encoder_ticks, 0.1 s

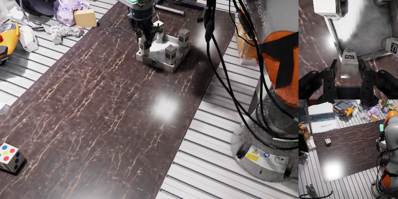R joints -7 39 -22 -90 17 54 76, 519 -211 78, 0 0 -100, -94 35 0, 47. Camera 94 541 756, 31 -57 -76, -89 -45 -3
1973,2488,1798,1023,2239,2667,2915,47

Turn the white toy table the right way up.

1951,2481,1830,1020,2214,2661,2771,56
